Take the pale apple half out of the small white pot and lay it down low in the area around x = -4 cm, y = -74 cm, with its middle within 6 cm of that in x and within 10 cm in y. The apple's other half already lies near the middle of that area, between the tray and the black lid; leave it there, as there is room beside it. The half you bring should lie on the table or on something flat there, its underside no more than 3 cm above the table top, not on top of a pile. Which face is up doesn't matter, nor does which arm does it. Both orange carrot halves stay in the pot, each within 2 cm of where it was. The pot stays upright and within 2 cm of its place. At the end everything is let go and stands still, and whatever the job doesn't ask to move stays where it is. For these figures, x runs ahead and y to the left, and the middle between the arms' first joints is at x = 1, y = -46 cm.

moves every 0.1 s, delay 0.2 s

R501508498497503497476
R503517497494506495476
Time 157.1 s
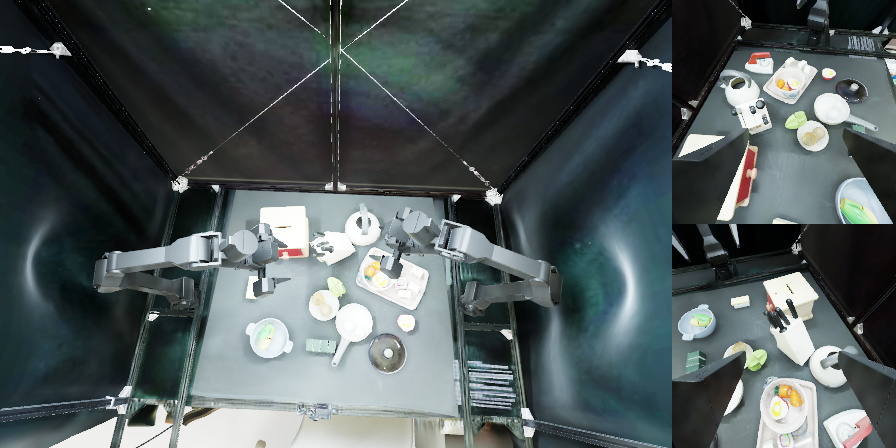C567 R525738335430566526536501593086 L466742321573568511514502401086

R505526495489510491489
R506530495486512488509
R506532494485514487500
R506531494486514487500
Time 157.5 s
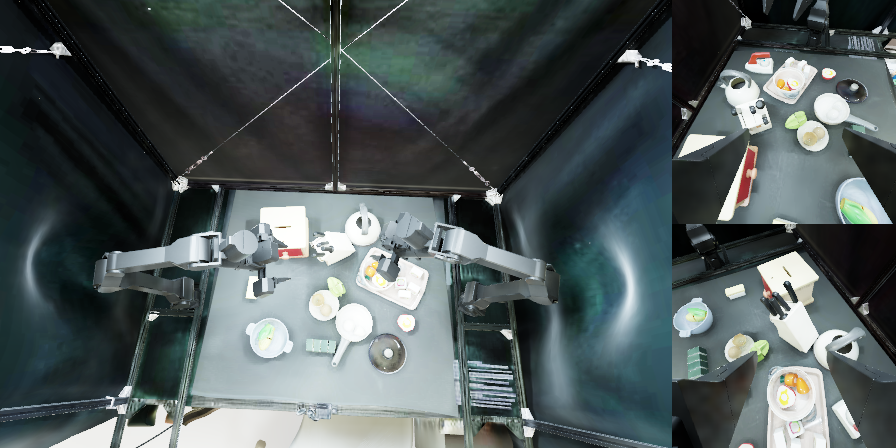C567 R527747332441577524547508588062 L466742321573568511514502401086

R505531494486514487500
R505532494485514487500
R505531493485514487500
R505531493485514487500
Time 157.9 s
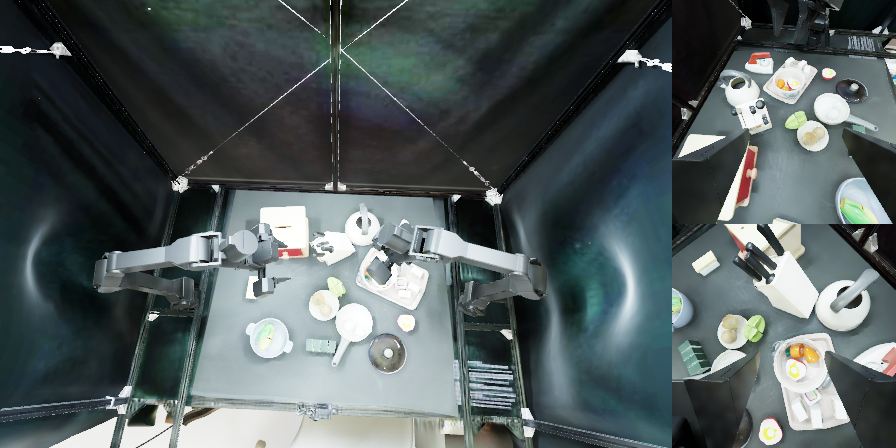C567 R529760330461591517565514574060 L466742321573568511514502401086

R505531494485514487500
R505532494485513487500
R505531494485514487500
R504531494485514487500
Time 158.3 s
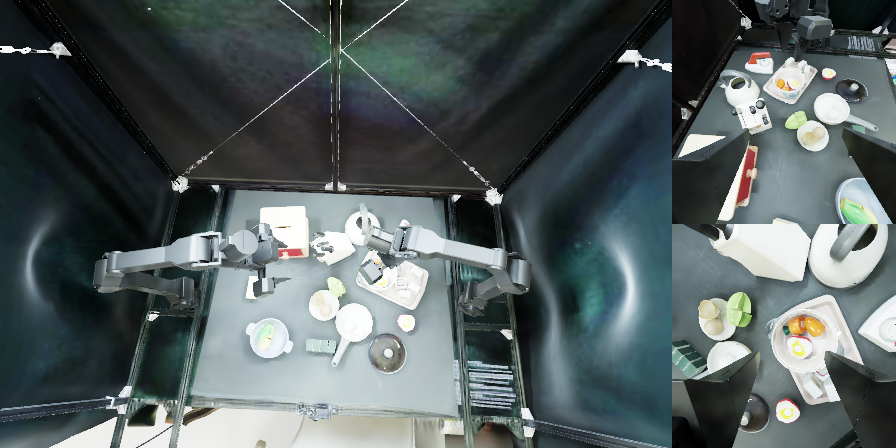C567 R531773327481598503581514557060 L466742321573568511514502401086

R503531495485514487500
R503532496485514488500
R502525497488511490500
R501518499491508493500
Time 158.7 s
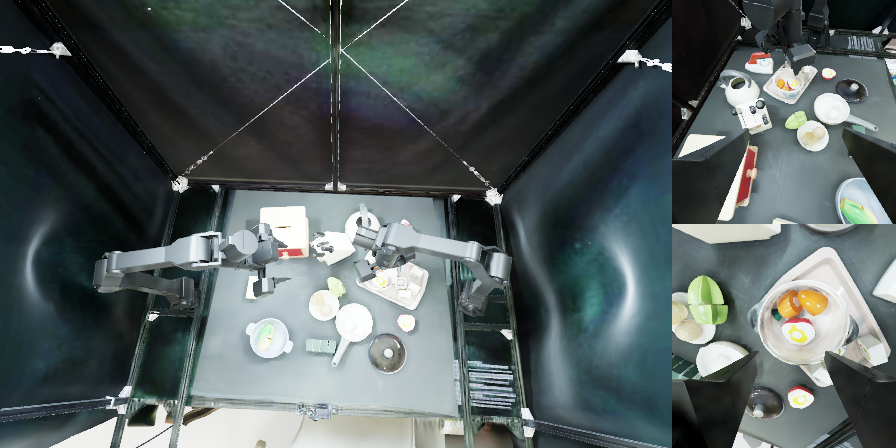C567 R533785325498599485592508538060 L466742321573568511514502401086

R500509500496503497500
R500503500
hold
hold
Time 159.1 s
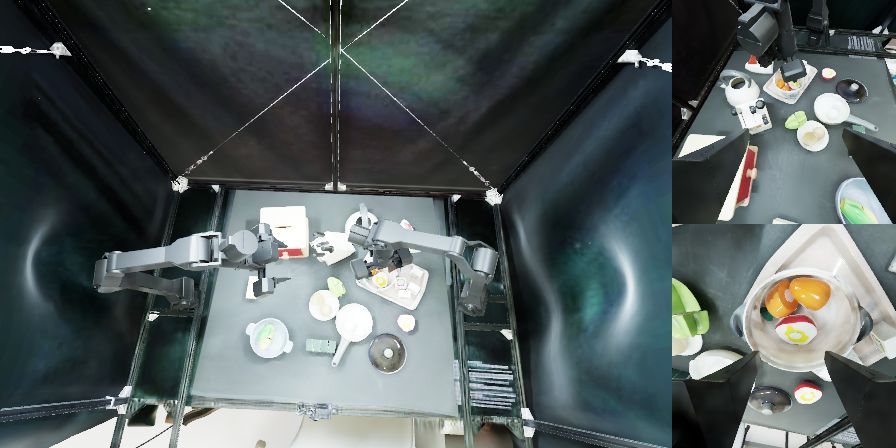C567 R533790324503597477595504531060 L466742321573568511514502401086

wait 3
R503506499501499496500
R506512498503499492500
R505519499502499493500
R502524500
R500524499
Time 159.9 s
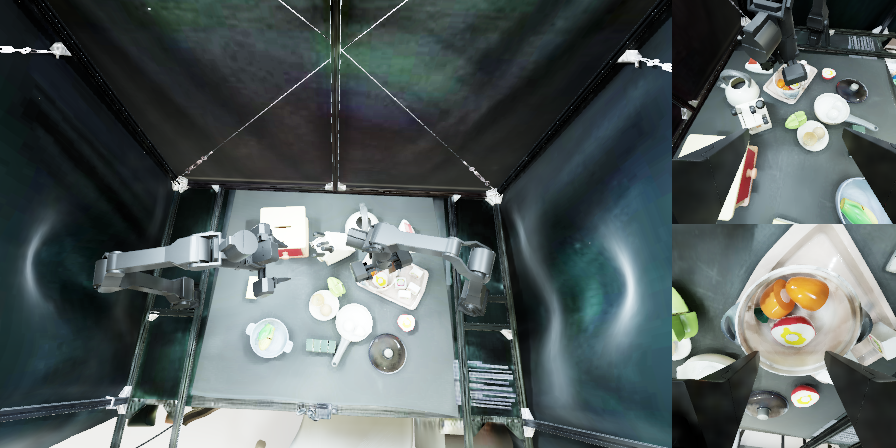C567 R535794324511597480595496532060 L466742321573568511514502401086

R500522500
R499516499
R500512500
R500507500
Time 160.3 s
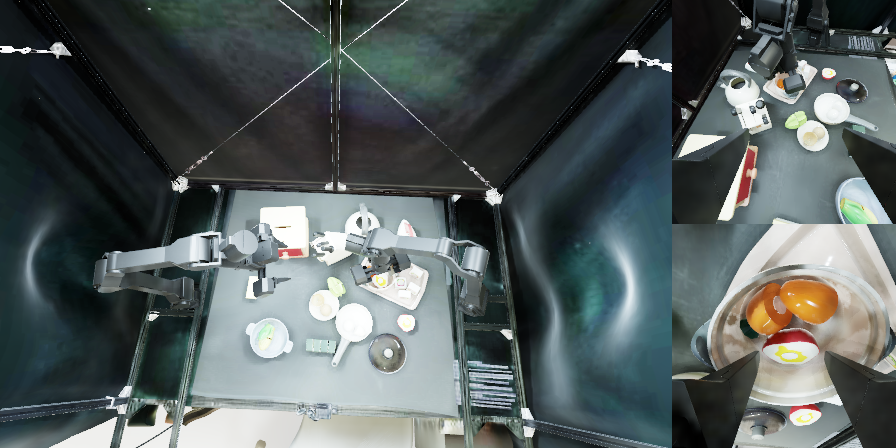C567 R535802324511597480595496532060 L466742321573568511514502401086

R500504500
R500502500500500501460
R500502500500500500460
R500501499500500500460
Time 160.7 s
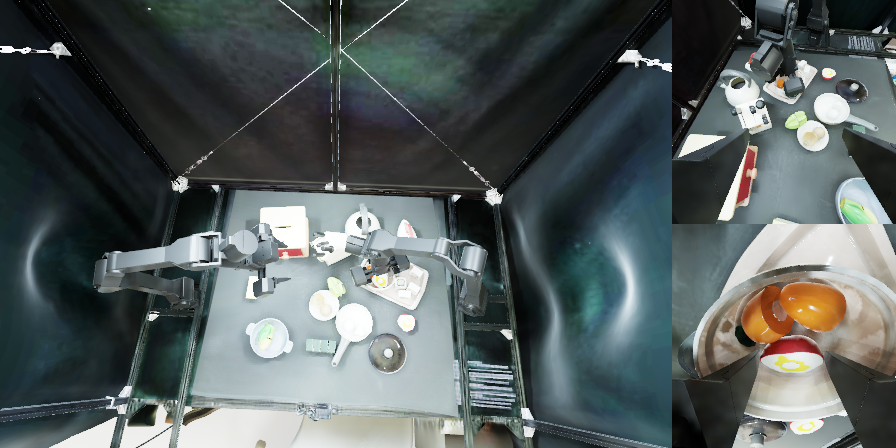C567 R535804324510597480595497532050 L466742321573568511514502401086

R501501499500500500460
R501500500500500500460
R500500500500500500460
hold
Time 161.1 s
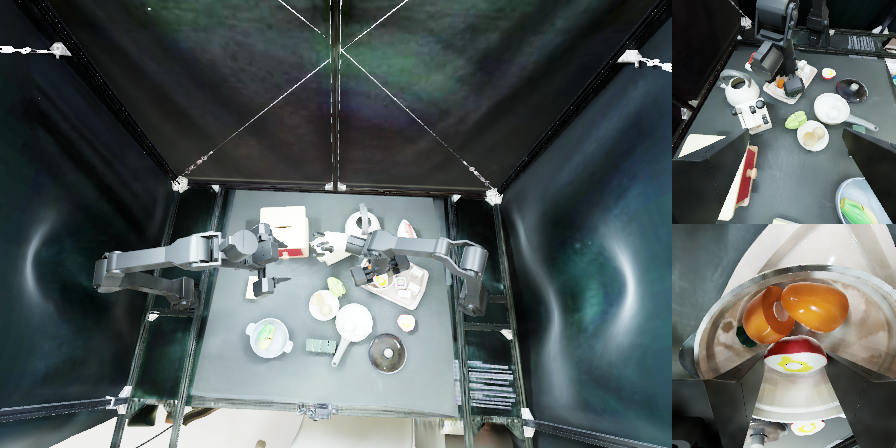C567 R535804324510597480595497532048 L466742321573568511513502401086

hold
R501491499
R500481500
R499462500500497500490
R500448500500495500490
R513451488500489501490
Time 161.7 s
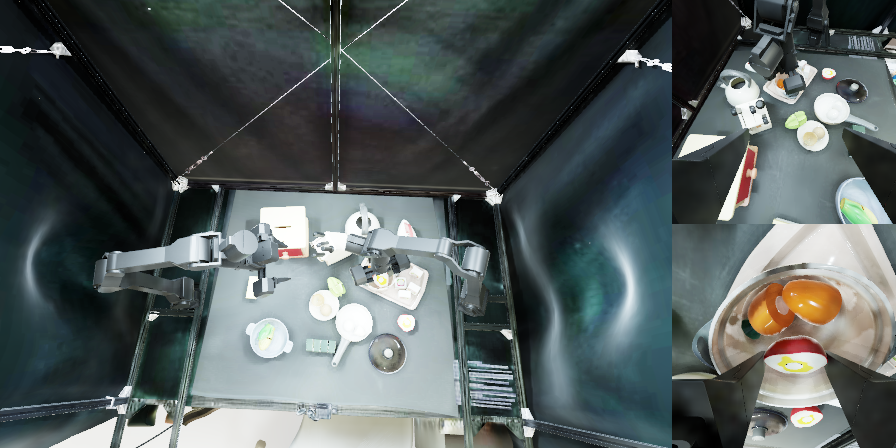C567 R535797324510597480595497532048 L466742321573568511513502401086

R529463476500485500490
R538480467500484500490
R543490463500485500490
R544499462500485500490
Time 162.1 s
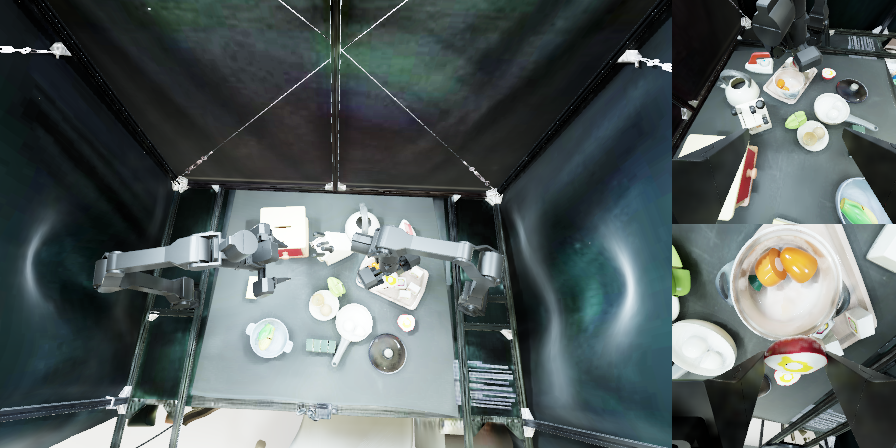C567 R544781316513597482587498550048 L466742321573568511513502401086

R544503462500484500490
R543510463500484500490
R543515464501484500490
R539524467500485500490
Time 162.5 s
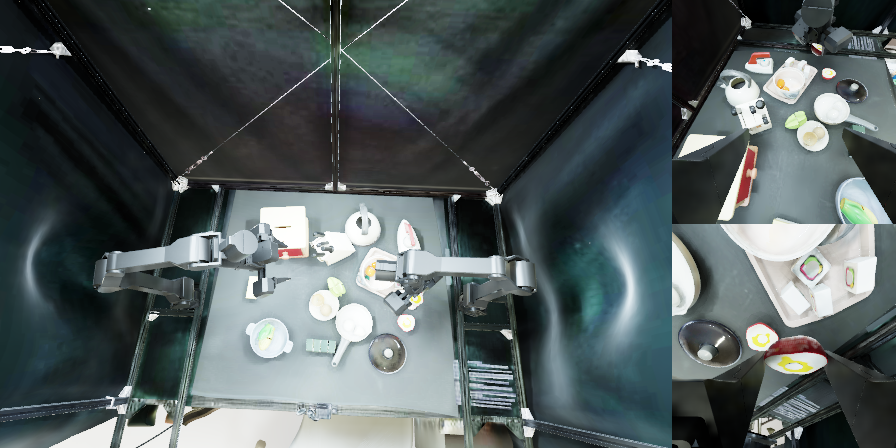C567 R562782301517597485574497567048 L466742321573568511514502401086

R535532469500486500490
R521532481500491500490
R510527491500495500490
R502514498
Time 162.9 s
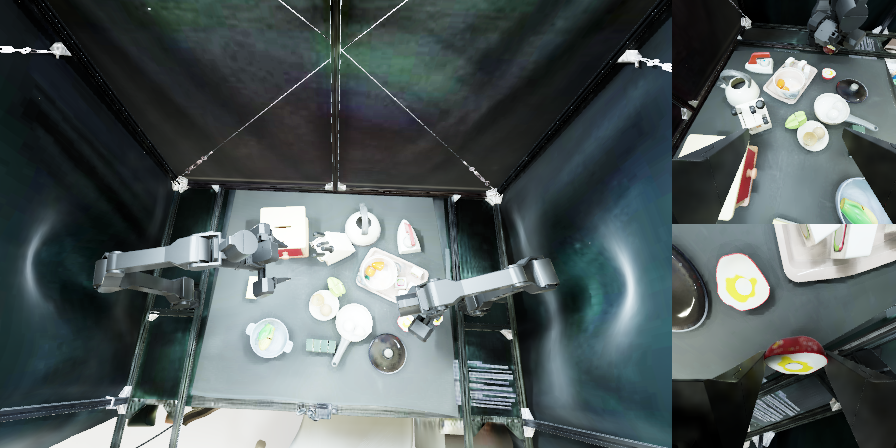C567 R575794289520597489560496580048 L466742321573568511514502401086

R501505499
hold
hold
R500507500
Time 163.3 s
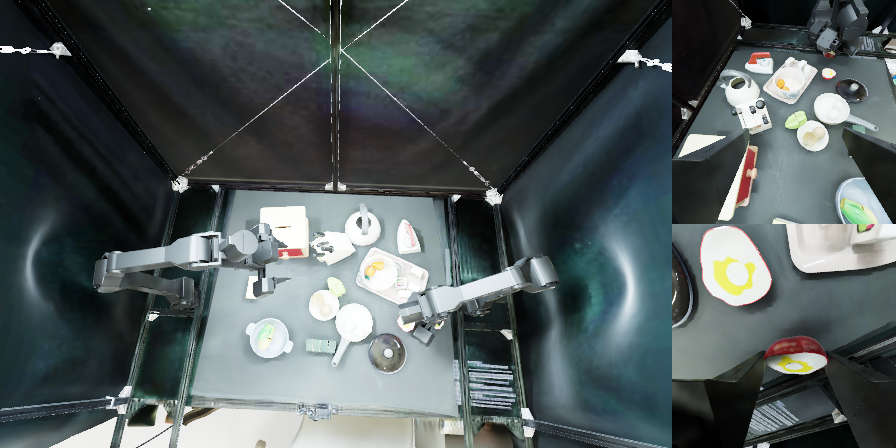C567 R575797289519597489559497581048 L466742321573568511513502401086

R500514500
R500518500
R500517500
R500514500
R500510500
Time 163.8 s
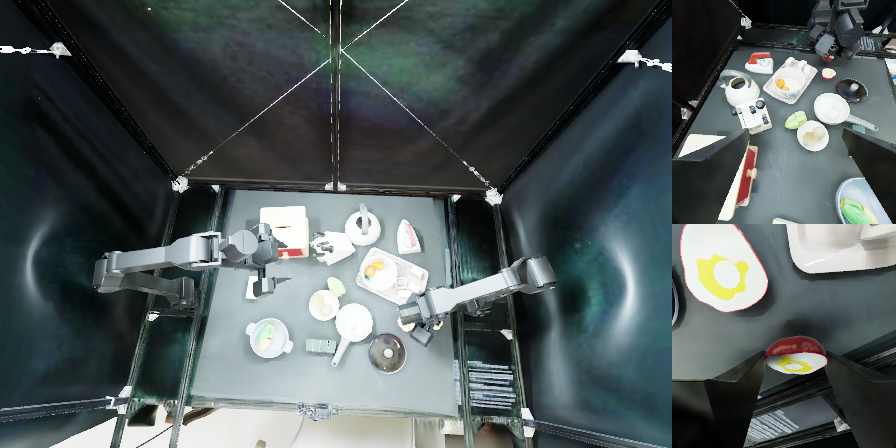C567 R576803289520597489559497581048 L466742321573568511514502401086

R500505500
hold
hold
hold
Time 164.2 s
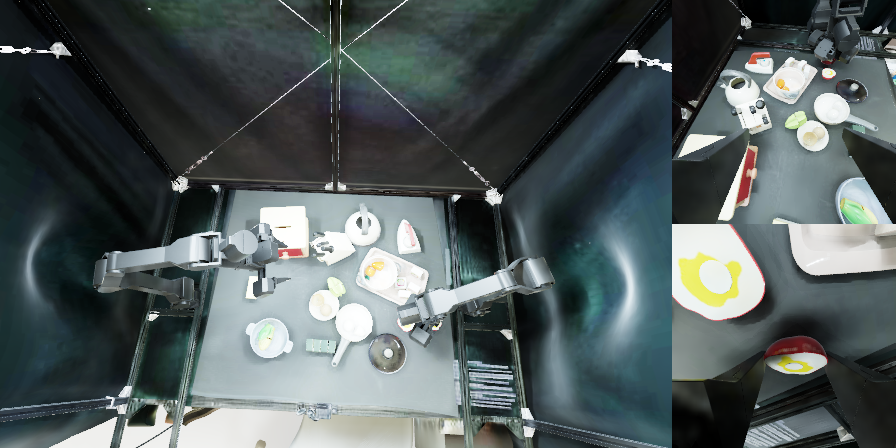C567 R576806289520597489559497581048 L466742321573568511513502401086

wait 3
R500500500500501500520
R500500500500501500520
R501497500500500500519
R500494500
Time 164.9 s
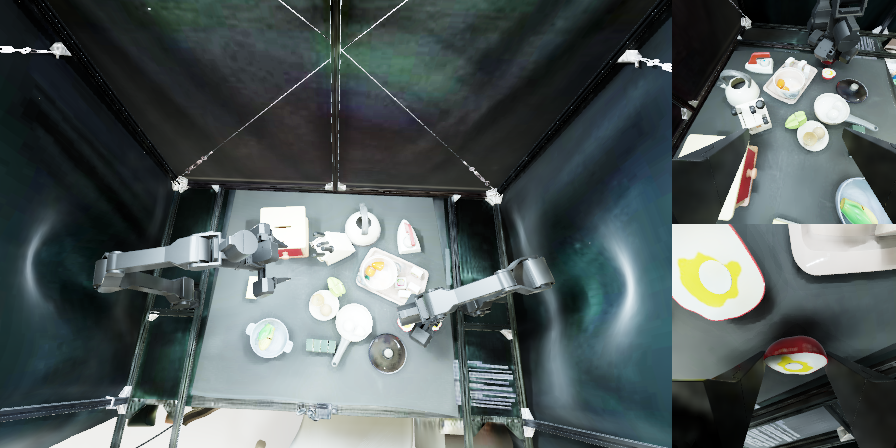C567 R576806289520597489559497581066 L466742321573568511513502401086

R498480500
R499467500
R500457500
R500454500
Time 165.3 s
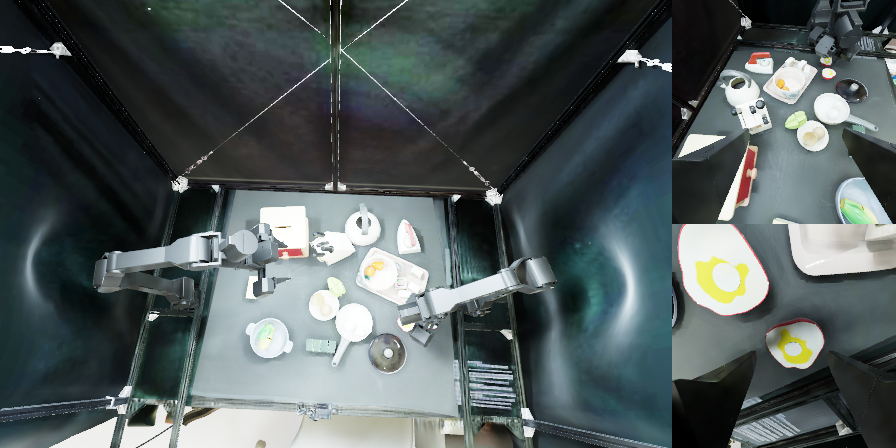C567 R575799289519598489559497581066 L466742321573568511513502401086

R500463500
R500474500
R500488500
R500495500
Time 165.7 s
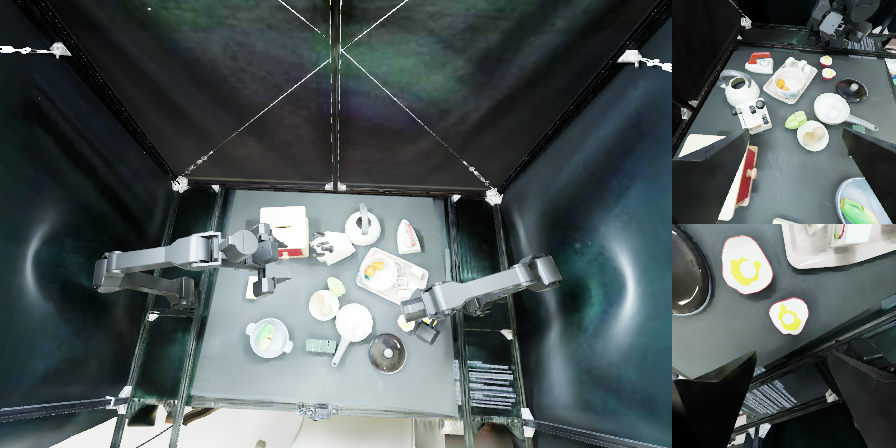C567 R575785289520597489559497581066 L466742321573568511513502401086

hold
hold
hold
hold
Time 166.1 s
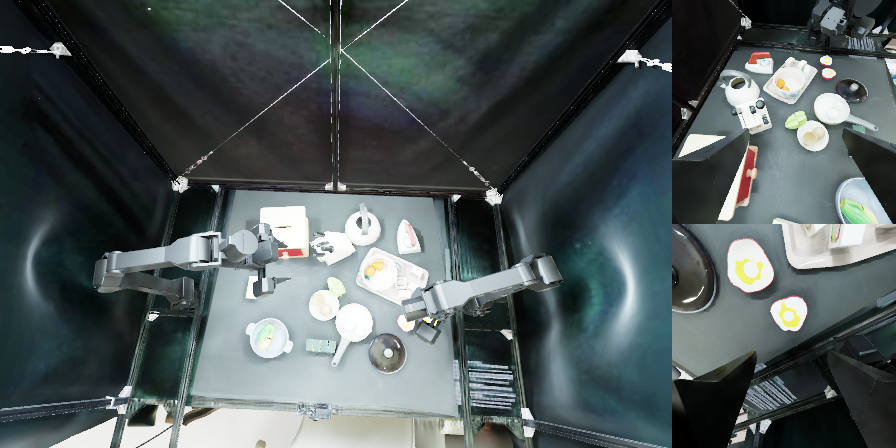C567 R575783289520597489559497581066 L466742321573568511513502401086

hold
hold
hold
hold
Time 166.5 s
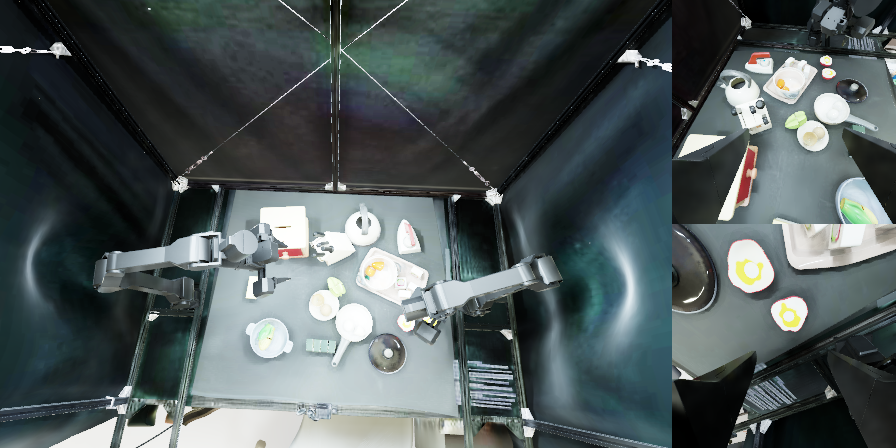C567 R575783289520597489559497581066 L466742321573568511513502401086

hold
hold
hold
hold
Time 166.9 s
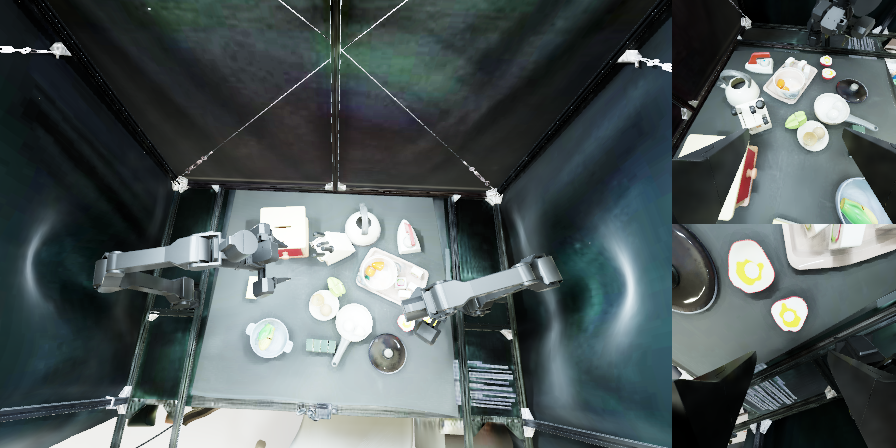C567 R575783289520597489559497581066 L466742321573568511513502401086

hold
hold
hold
hold
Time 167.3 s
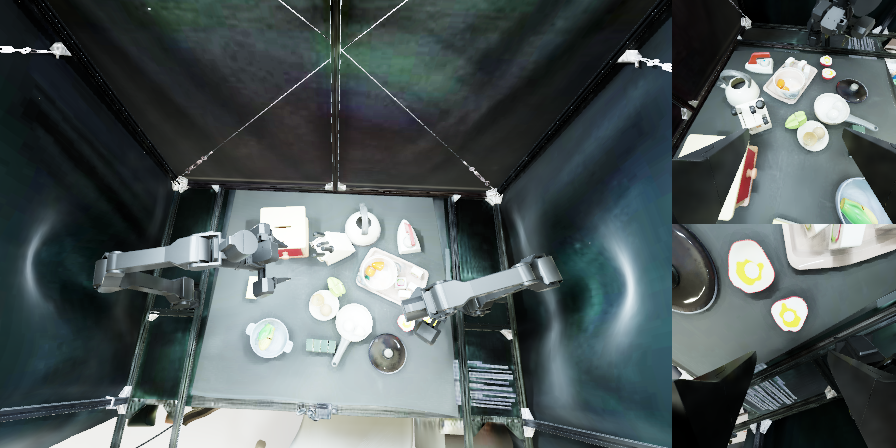C567 R575783289520597489559497581066 L466742321573568511513502401086

done
